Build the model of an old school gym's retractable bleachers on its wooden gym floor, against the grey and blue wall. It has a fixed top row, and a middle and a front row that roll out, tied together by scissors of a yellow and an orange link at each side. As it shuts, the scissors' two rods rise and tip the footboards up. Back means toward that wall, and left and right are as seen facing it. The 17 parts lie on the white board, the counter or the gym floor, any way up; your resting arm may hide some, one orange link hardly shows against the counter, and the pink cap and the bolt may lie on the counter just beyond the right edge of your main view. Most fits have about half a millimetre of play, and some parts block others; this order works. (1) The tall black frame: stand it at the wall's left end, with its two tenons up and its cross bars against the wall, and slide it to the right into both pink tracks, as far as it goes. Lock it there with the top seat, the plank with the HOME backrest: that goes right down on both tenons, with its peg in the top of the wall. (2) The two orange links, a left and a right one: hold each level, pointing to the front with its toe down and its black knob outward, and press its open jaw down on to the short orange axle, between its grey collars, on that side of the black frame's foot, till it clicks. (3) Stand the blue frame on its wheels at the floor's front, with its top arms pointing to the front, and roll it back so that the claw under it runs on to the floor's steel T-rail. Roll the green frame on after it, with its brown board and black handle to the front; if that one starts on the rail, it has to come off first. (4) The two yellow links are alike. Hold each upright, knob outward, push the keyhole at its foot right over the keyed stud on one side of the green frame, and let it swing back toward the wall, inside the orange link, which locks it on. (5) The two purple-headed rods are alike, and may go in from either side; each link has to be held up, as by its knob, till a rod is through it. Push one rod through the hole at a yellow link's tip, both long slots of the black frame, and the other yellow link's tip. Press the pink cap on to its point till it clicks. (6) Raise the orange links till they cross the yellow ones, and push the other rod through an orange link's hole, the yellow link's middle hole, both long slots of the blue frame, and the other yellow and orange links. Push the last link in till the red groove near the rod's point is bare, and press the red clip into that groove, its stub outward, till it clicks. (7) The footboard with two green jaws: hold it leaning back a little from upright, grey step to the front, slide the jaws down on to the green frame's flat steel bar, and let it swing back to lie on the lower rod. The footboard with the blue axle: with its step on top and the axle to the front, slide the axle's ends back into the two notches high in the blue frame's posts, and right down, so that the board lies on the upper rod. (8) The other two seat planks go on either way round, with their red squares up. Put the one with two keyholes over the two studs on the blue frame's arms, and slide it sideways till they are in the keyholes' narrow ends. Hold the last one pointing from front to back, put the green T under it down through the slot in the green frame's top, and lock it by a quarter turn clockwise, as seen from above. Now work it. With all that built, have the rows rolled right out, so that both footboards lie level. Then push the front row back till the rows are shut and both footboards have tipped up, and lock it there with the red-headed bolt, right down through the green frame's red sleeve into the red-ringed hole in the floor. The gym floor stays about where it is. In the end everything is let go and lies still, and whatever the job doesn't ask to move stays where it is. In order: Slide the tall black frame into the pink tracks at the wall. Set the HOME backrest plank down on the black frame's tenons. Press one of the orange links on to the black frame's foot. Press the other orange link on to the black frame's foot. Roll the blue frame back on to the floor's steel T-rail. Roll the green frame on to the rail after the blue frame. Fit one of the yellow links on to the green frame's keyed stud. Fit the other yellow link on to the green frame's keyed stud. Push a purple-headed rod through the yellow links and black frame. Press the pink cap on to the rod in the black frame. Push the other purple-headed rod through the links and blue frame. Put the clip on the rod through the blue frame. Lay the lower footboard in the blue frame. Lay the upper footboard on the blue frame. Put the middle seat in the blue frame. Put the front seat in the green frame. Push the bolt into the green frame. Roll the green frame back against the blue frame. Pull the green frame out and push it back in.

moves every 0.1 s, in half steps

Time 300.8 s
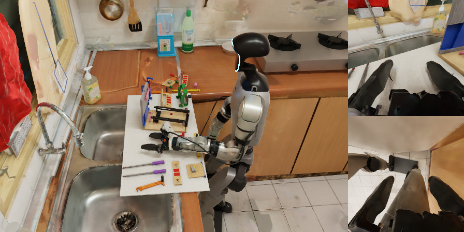C539 R547805536481597485505517598073e573717540 L472718478404512524525514596072e561713458

R499498512503500502500 L504488501499502504500
R498496523505502506500 L506476502500504507500
R495494534508502509500 L509466502499506512500
R488490533510502510500 L509462502500508513500
R491490533510502510500 L510464503500508513500
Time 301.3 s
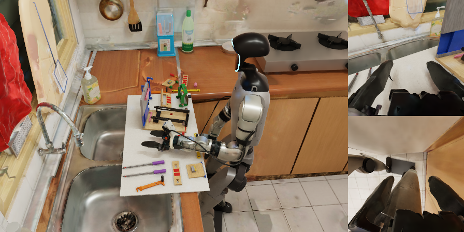C539 R547804541477597489506513599073e577718541 L473713478404506527527516595072e562713457

R492492534510502510500 L510462503500508513500
R491492533510502510500 L509464502500506513500
R492488531510502510500 L513466500499506512500
R493484530510502513500 L516468499499506512500
R493482532510502513500 L518468499499508512500
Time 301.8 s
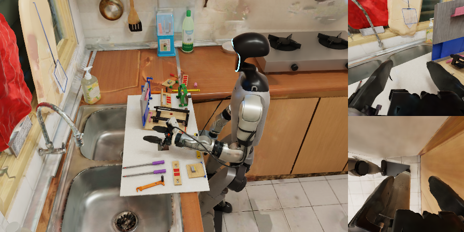C539 R547802548470595496507507600073e583718542 L476706479405499532531519593072e564713455

R492482531510500513500 L518466499499508512500
R492480531512500511500 L518466499499508512500
R492480531512500511500 L518466499499508512500
R491482526510502510500 L516470499500508510500
R495478524509500512500 L520476497497508508500
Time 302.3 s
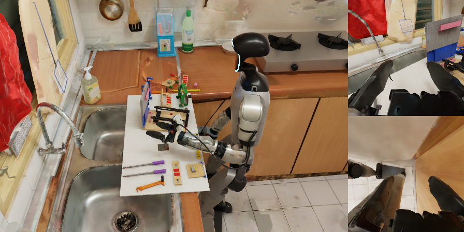C539 R547799553464593502506501600073e588718543 L479701479408492538535523591072e566713452

R497472520509500512500 L525480496495510506500
R494466521509500514500 L531482495494512505500
R493466520509500514500 L532480497494512508500
R492466521511500516500 L532480497494512508500
R492466521512498514500 L530480497494510508500
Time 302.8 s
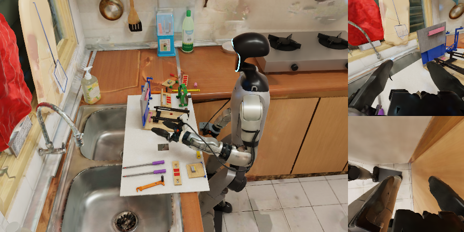C539 R547793556456589507506495600073e596717543 L486697479412490547542529586072e570712448

R492462517509498514500 L528488496495510504500
R496460512508498513500 L529494494494510501500
R498460506506498512500 L529500492493508500500
R498460506506498512500 L528500493493508500500
R497460508508498513500 L528500493493508500500
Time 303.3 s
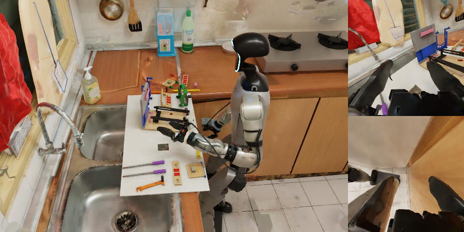C539 R547787557449585509504492600073e602715543 L492697478416492553548533581072e574710445

R497460508508500513500 L528500493494510498500
R497460508508500513500 L529500492494508498500
R498468506506500509500 L520500493496506499500
R498466506506498509500 L520502493494506498500
R502466504504498508500 L520508490494506495500
